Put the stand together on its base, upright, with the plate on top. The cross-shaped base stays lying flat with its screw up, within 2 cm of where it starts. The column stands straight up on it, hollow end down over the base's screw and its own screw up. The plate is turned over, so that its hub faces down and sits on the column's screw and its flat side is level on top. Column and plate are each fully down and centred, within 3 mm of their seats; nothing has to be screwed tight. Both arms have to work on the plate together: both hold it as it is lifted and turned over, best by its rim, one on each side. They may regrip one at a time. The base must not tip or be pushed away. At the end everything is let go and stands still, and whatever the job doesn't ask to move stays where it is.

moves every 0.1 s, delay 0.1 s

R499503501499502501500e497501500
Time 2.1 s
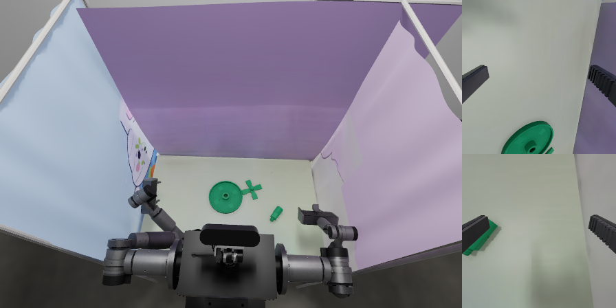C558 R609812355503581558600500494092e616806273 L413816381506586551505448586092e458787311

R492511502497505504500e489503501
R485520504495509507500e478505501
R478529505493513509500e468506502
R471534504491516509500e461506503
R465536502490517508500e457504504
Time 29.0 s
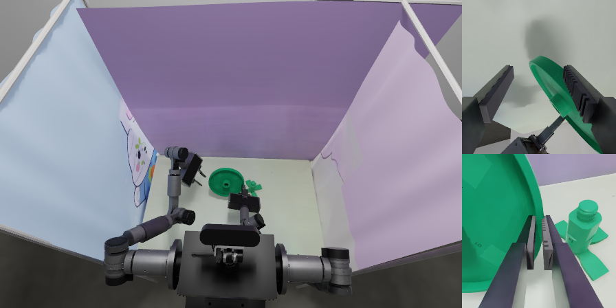C558 R527824393503550587598513489006e574806279 L471815395543590496536487593047e446775337

L504497506488492491505e483489516
L504497506487492491500
L505497506487492491500
L506498506488492492500
L504498504493496495500
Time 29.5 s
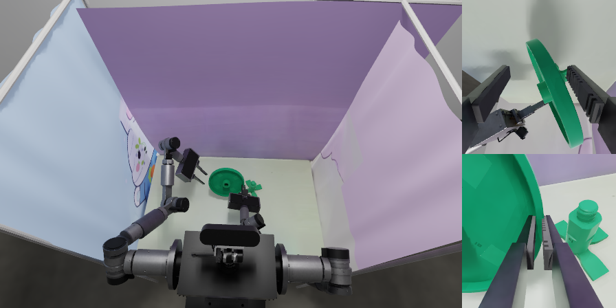C558 R527824393503550587598513489006e574806279 L474814398558579482520508598052e439768345

L503498503494497496500
L505499503492495495500
L505499503492495494500
L503500501495497497500
L503500501496498498500
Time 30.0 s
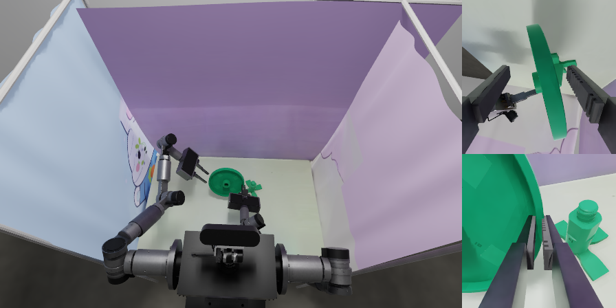C558 R527824393503550587598513489006e574806279 L476814399566571476513520597052e434764349

L504500502496497496500
L504500502496497496500
L504500501495497497500
L503500501496497498500
L503500501497498498500
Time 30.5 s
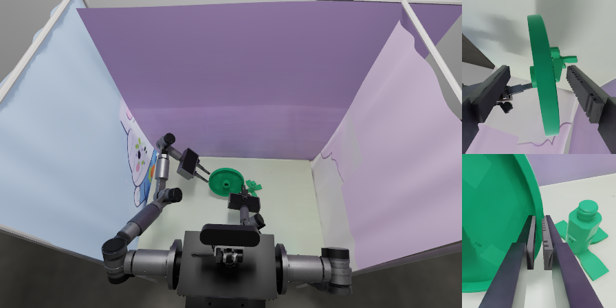C558 R527824393503550587598513489006e574806279 L478814400571565474509528596052e432762351

L503500501497499498500
L502500501497499498500
L502500500498498498500
L502499501498498499500
L503500500498499499500
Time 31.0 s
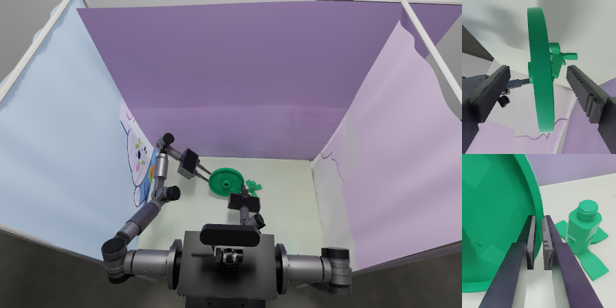C558 R527824393503550587598513489006e574806279 L479814400574561473507533594052e430761352

L502500500498499498500
L502500500497499498500
L502500501498499499500
L502500501498498499500
L502500501498498498500
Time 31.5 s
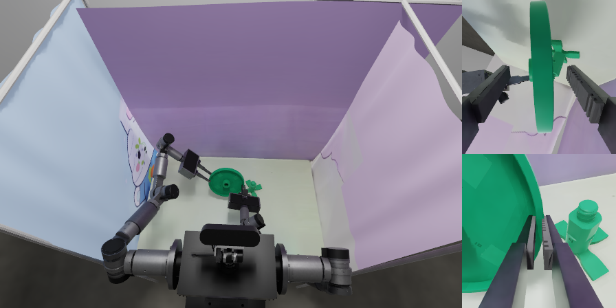C558 R527824393503550587598513489006e574806279 L481814400577558472506537593052e428760353

L502500501498499498500
L502500500
Le497504499
Le497505499
hold
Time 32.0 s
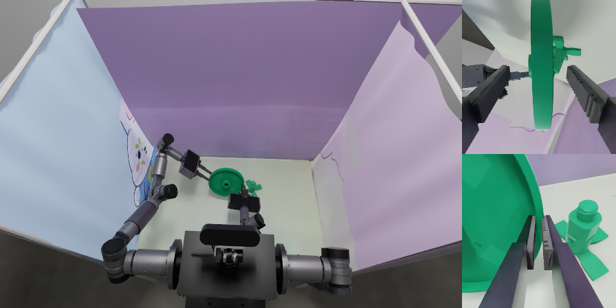C558 R527824393503550587598513489006e574806279 L482813400578556472505539592052e427759354

hold
hold
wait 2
L502502501498499500486
L504503503497499500486
L502501502499499500460
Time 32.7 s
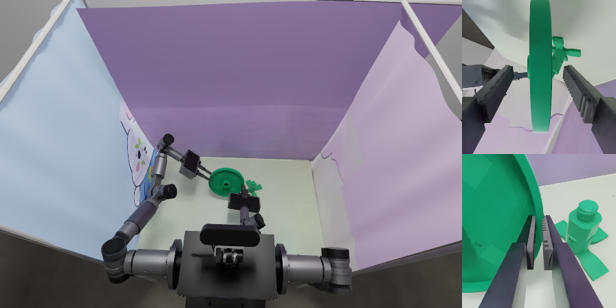C558 R527824393503550587598513489006e574806279 L483814400578555471505541591043e426759354

L499499501500499500460e500501500
L499501500500500500470
L500500501500500500483
L500500500500500500483
L500500500500500500483
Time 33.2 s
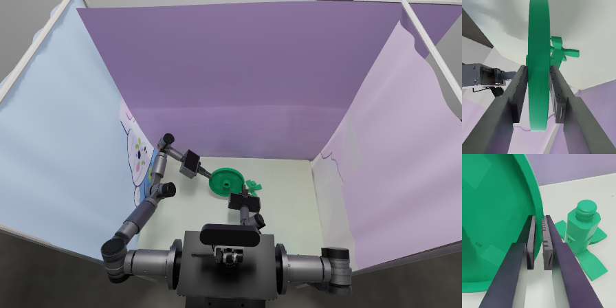C558 R527824393503550587598513488006e574806279 L482814401578555472504541591018e425757355

R500500500500500500521
R500500500500501500521
R500500500500500500513
hold
hold
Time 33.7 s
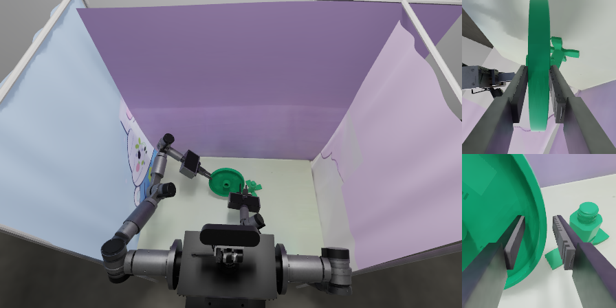C558 R527824393503549587598515488026e572805280 L482815401578555472504541591018e425758355

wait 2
R503497496494503504500
R505495492488507509500
R504494493487508511500
R504494494487508511500
R503495494488507510500
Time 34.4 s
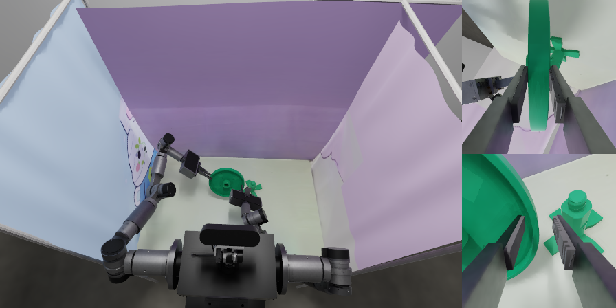C558 R529822391504563578594524476026e566803281 L482815401578555472504541591018e425758355

R503495495488507510500
R504496496487508511500
R504495497487508511500
R503495498488507510500
R503496499488507510500 Le496505499
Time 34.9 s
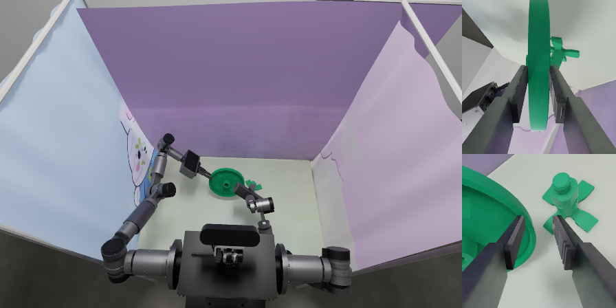C558 R531820388499580561583535456026e556797288 L482815401578555472504541591018e425758355

R503496500487508511500 Le496505499
R503496500487508511500e497489528
R502496501488507510500e502491530
R503496502488507510500
R503497502487508511507
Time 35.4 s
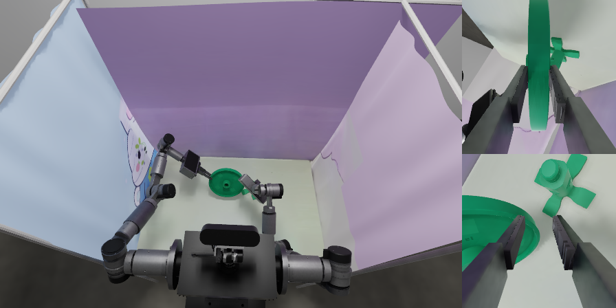C558 R533818388489590541567537436026e553790302 L482815401578555472504541591018e424758355

R502497502487508510507
R501497503488508510506
R502498503488508511500e510492525
R501498503488507510505e513492525
R502498504488507510500
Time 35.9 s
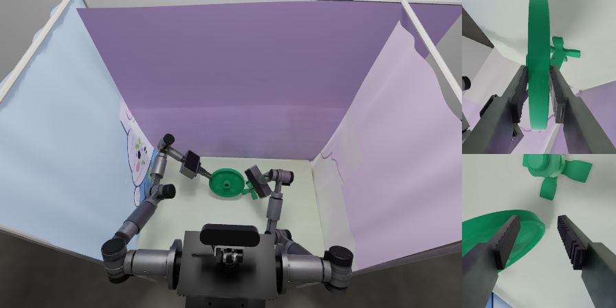C558 R534817389474594522549533419036e555783314 L483815400578555471504542591018e424759355

R501498505487508510505
R500498505487508510500
R499498505488507511500
R499498504488508510500
R499499504487508510506 Le496504499
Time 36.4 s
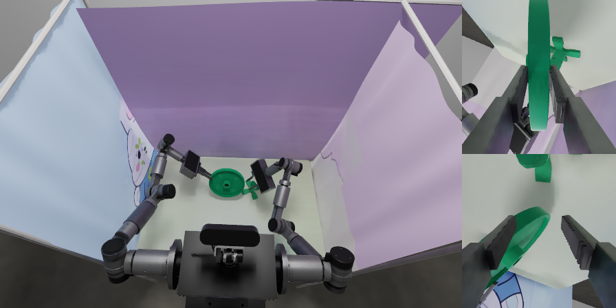C558 R533817391455589504529519406042e560777326 L483815400578555471504542591018e424759355

R498499505487507511506 Le495504499
R498499505488508510506
R497499505488508510500
R495499505487507510500
R496500504487508510500
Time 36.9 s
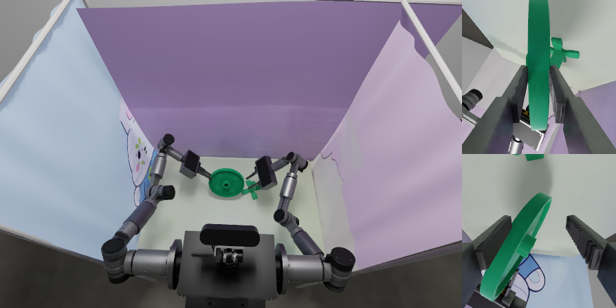C558 R532816393439579492515502401051e566773333 L482815401578555472504541591018e423760354

R495499504488508511500
R494500504488507510500
R497500503493504506500
R497500502495504505500
R495500502492505506500
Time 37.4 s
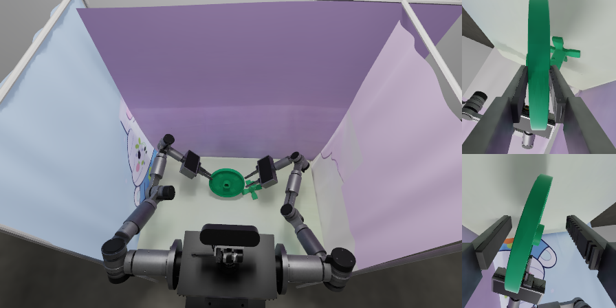C558 R529816395425565487503484401051e574771337 L483815400578555471504542591018e423760354

R495500502492505506500
R498499502496503504500
R498499502496502503500e510503502
R496500501495503504500
R497501501495503504500
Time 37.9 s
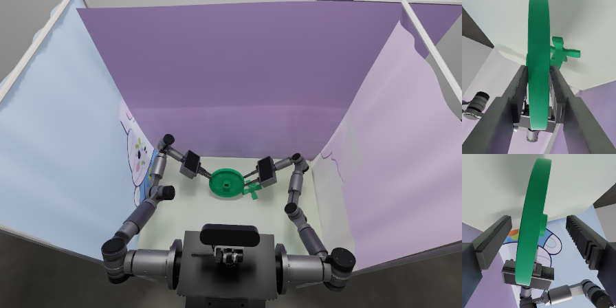C558 R527816395419557485499474403051e578771339 L483815400578555471504542591018e423760354

R497500501495503503500
R498499502496503503500
R498500501497502503500
R498500501498502502500
R498500501498502502500
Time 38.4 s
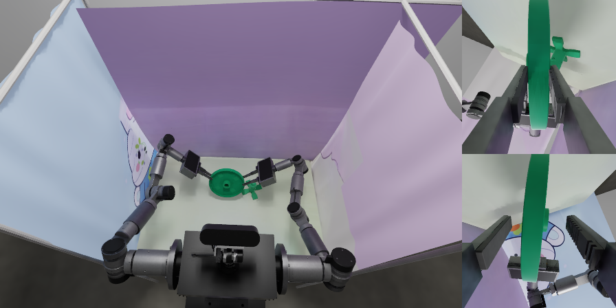C558 R525816396415550486497467406051e581771339 L483815400578555471504542591018e423760354

R497500500497501502500
R497500500497501502500 Le495503500
R498500501497502502500 Le495503500
R498500501497502502500
R498500500498502502500
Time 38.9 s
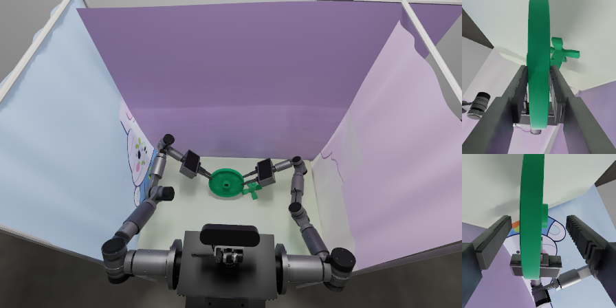C558 R524816396413547485496463407051e582771339 L482815401578556472504541591018e422761354

R498500500498502502500
R498500500497501502500
R498500501497501502500
hold
hold
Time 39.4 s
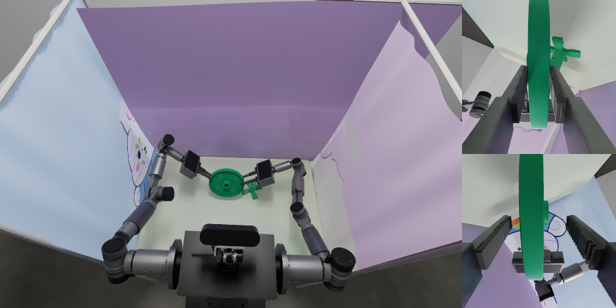C558 R523816396411543486495459409051e584772339 L483815400578555471504542591018e422761354

hold
hold
hold
R500501503500500501487
R500502505500499501487
R500501503500499500460
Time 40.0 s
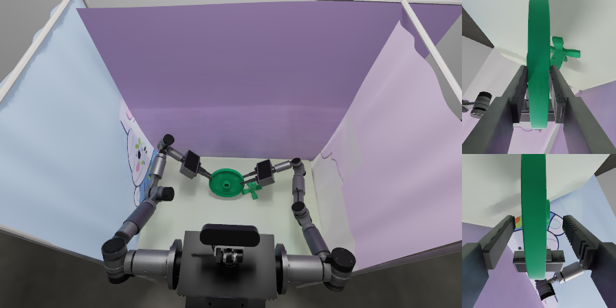C558 R523816397410542485495458409042e586771340 L483815400578555471504542591018e422761354

R501500502501500500460
R500500500500500500471
R500500499500500500482
R500500500500500500482
R499500500500500500482
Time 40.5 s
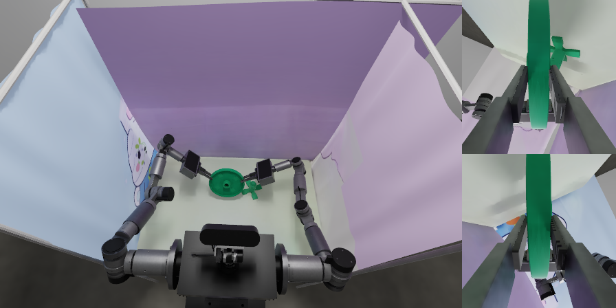C558 R523816398410542485496458409018e587771341 L483815400579555472504541591018e422761354

R504498502506501500490 L504497504506501500490
R508495504512502500490 L508494507512503500490
R508494505515503500490 L509495507514503500490
R508494504515503500490 L510496506515503500490
R508495503515502499490 L510495506516503499490
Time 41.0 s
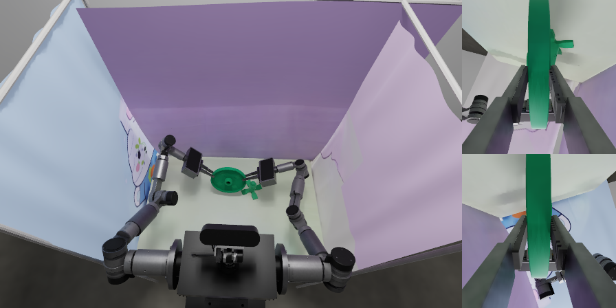C558 R526814400410544496492476403018e579775336 L486812404578559479507525597018e426766351

R509495503516503499490 L510495506516503499490
R509495502517503499490 L511497505517504499490
R510496501517503498490 L511497505518504498490
R510497501518504498490 L511497504518504498490
R510497501518504498490 L511498503518504498490
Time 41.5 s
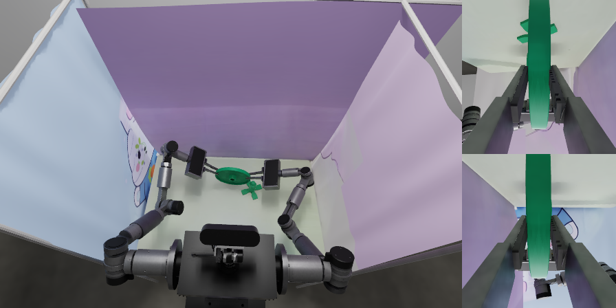C558 R531811401412545516486508401018e570781327 L492809407580560494513493599018e432775343

R509498499517503498490 L511499503518503498490
R509499499517503497490 L511500502518504498490
R509500498518504497490 L510501501518504497490
R509500497518504497490 L510501501518503497490
R509501496517503497490 L510502500518504497490
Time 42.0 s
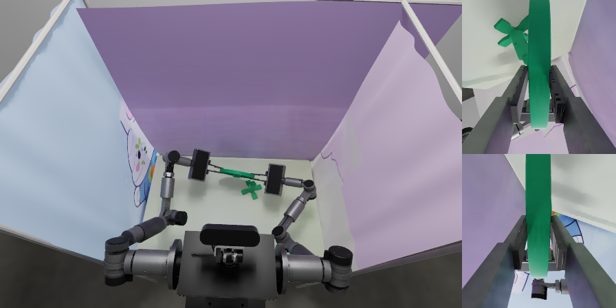C558 R537810401417540539481545413018e563788314 L498809408584554510518456588018e436784333

R509501497517503497490 L510502500518504497490
R510502496517503497490 L510503500518503497490
R509502495517503496490 L510504499518503496490
R509503495517504496490 L510504498518504496490
R509503494517504496490 L510505498518504496490
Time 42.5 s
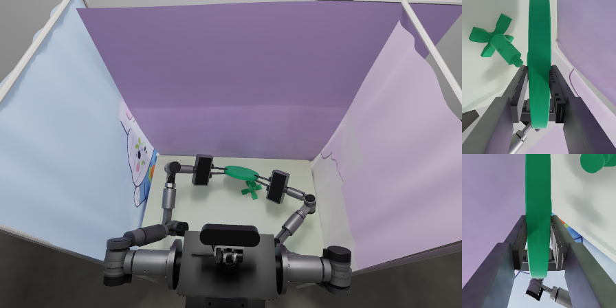C558 R542811399423531556481572434018e559793301 L503810408589542521518428567018e437791324

R509504493517503496490 L509506498518503496490
R509505492517503496490e500508473 L509506497517503496490
R509505492517504495490e500507472 L510506497517504495490
R509505492517504495490 L510507497517503495490
R508506492516503495490 L509507496517503495490
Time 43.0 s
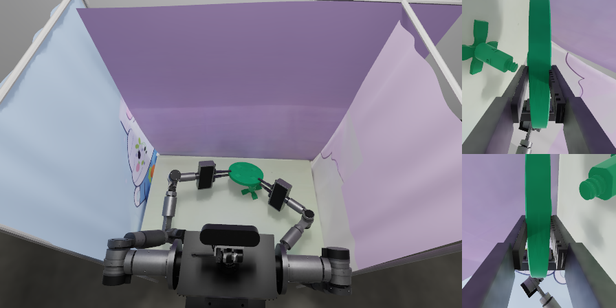C558 R547813395430518569487592463018e557796288 L509812406594524526513408538018e436796317

R508506491516503495490 L509507495516503495490
R508506491515503495490 L509507496516503495490
R508506492513503495490 L508507496514503495490
R505504495508502497490 L505504498509502497490
R504503496508502498490e505504490 L504503498508501498490
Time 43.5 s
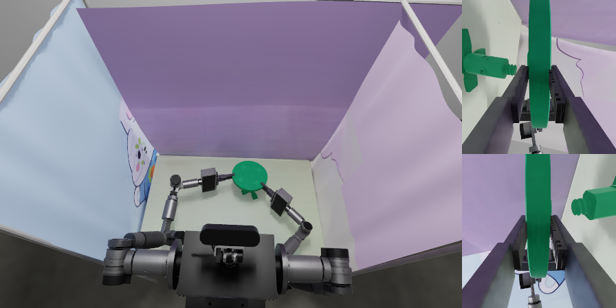C558 R551816391434507575494599486018e557796281 L513816404596509525506401515018e434797316

R505503495509502497490e506504489 L506504497509501497490
R505504494508502496490 L506505497509502497490
R503502496505501498490 L503502499505501498490
R503501497 L503501499502501499490
R504501496501501499490 L504501497
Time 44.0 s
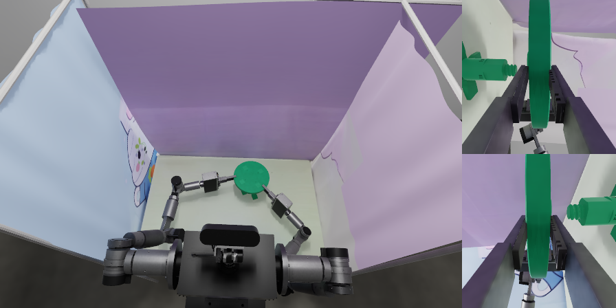C558 R553818389437501578499600498018e558798278 L516818403597502523501400502018e433796318

R504501495 L504501498501501500490
R503501495501501500490 L504502498501502500490
R502501497 L503501499
R502501497500501500490 L503500499
R502500497 L503501498
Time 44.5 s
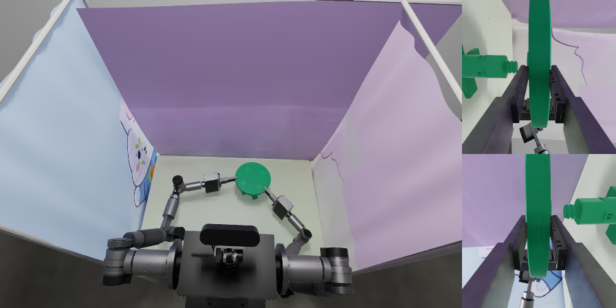C558 R555819387438500579499600499018e558798276 L518819401598501521501400502018e433796319

R502500497500501500490 L503501498501501500490
R502500497e502501493 L502501499
R502500497e503502493 L502501499
R502501497501501499490 L502500499
R501501498 L501500499
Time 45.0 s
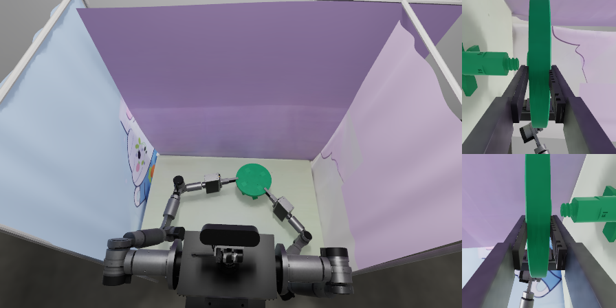C558 R555819386439500579499600499018e558798274 L519819400598501520501400502018e433796320

R501500498 L501501499501501500490
R502499498 L502501499
R501500499 L501501500
R500502500 L500502500
R500502500 L500502500
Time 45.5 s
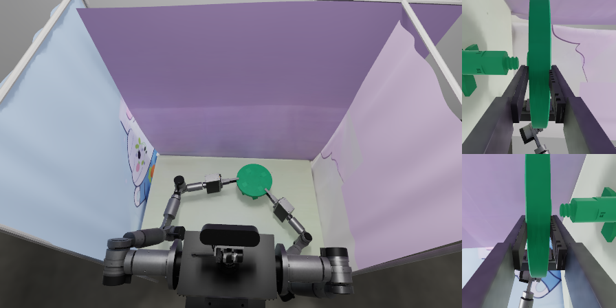C558 R556820385440500580499600499018e558798273 L519820400598501519500400501018e433795320

R500501500 L500502500
R500502500 L500502500
L500502500
R500501500 L500502500
Re503501495
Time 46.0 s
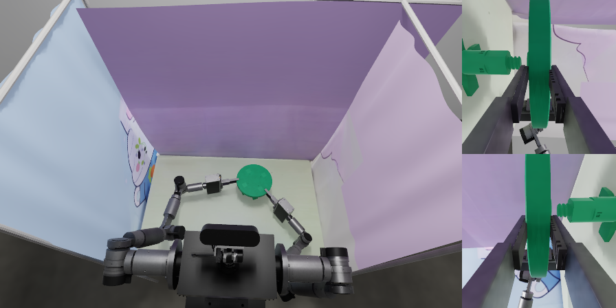C558 R556821385440500580499600499018e559798273 L520821400598501519500400501018e433795321

Re502501495
hold
hold
hold
hold
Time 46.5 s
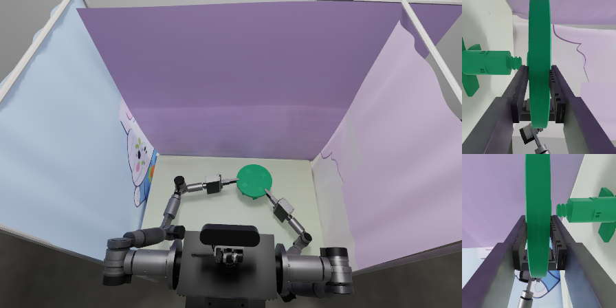C558 R556821385440500580499600499018e559798273 L520821400598501519500400501018e433795321

R499502500 L499502501
R499502501 L498503502
R499502501 L499501502
R499502501 L500501500
R500502500 L500503500
R501503500 L500503500
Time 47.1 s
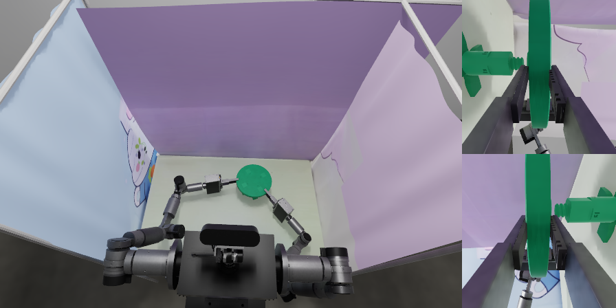C558 R556822385440500580499600499018e560798273 L519822400598501519500400501018e433794322

R500503500 L500502500
R500502500 L500502500
R500502500 L499502500
R500502500 L499503500
R500502500 L500502501
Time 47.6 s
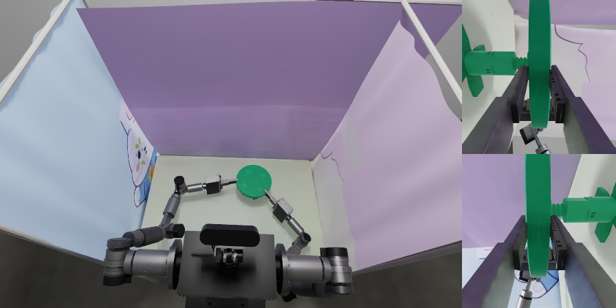C558 R556823385440500580499600499018e560799273 L519823400598501519500400501018e432794323

R500502500 L500502501
R500502500 L500502500
R500503500 L500503500
R500503500 L500503500
hold
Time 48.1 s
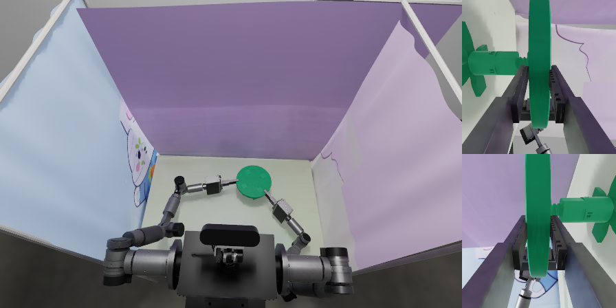C558 R556825385440500580499600499018e560799273 L519825400598501519500400501018e432793324

hold
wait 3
R500503500 L500503501
R500505500 L499505501
R500505500 L500505500
R500505500 L500505500
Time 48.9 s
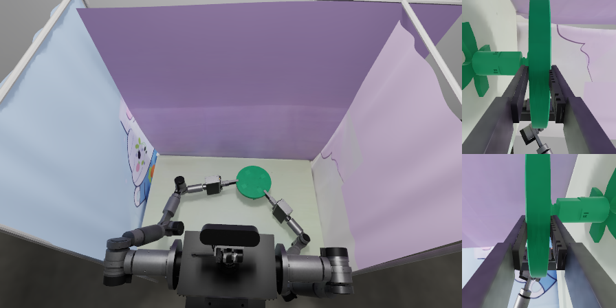C558 R556826385440500580500600499018e561799273 L519827400598501519500400501018e431793325

R500505500 L500505500
R500505500 L500505500
R500504500 L500504500
R500503500 L500503501
R500502500500501500528 L500502500500500500529
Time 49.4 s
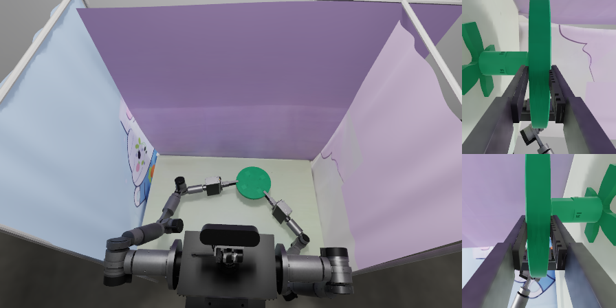C558 R556829385440500580500600499018e562800274 L519829400598501519500400501018e430791327

R500500500500500500528 L500500500500500500529
R500500500499500501522 L500500500499500500523
R500500500499500501509 L500500500499500500510
hold
hold
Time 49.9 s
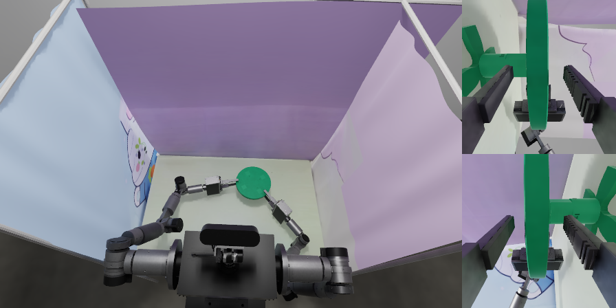C558 R556829385440501580500600500046e562800274 L519828401598500519501400499046e430791328

hold
R504500496 L494500499
R507500491 L489500498
R505500494 L492500498
R504500495 L493500498
